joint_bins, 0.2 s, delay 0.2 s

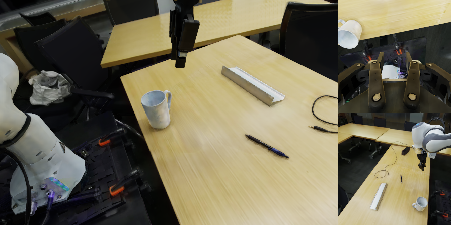R joints -6 -9 -5 -124 -6 97 3, 405 -106 340, -31 -4 -95, -21 -97 10, 41. Camera 255 -492 556, 19 72 -66, 90 -40 -18

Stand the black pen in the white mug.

123 147 124 140 138 131 131 123
